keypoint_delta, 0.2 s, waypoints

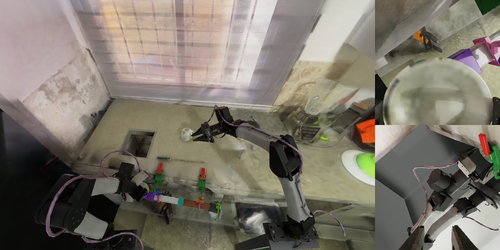R 34 682 486, -94 26 -23, 35 76 -55, 21. L -259 902 300, 24 94 22, 78 -6 -62, 81. Camera 875, 0 77 64, 100 0 0

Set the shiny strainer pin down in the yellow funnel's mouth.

R500500500 L500500500491501507509499493
